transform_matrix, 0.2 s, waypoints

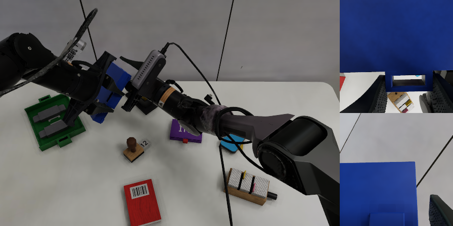R 494 129 212, 60 78 16, 59 -57 57, 28. L 383 139 220, 28 -50 -82, 62 -56 55, 36. Camera -2 20 688, 59 -1 -80, -2 -100 0
right matrix: -0.535 0.592 0.603 0.494 0.250 -0.571 0.782 0.129 0.807 0.569 0.157 0.212; gripper: 0.028
left matrix: 0.732 0.622 0.276 0.383 0.663 -0.559 -0.498 0.139 -0.155 0.548 -0.822 0.220; gripper: 0.036

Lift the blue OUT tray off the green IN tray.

right matrix: -0.524 0.600 0.604 0.495 0.248 -0.571 0.782 0.131 0.815 0.560 0.150 0.207; gripper: 0.000
left matrix: 0.732 0.622 0.277 0.383 0.663 -0.559 -0.498 0.139 -0.155 0.548 -0.822 0.219; gripper: 0.000
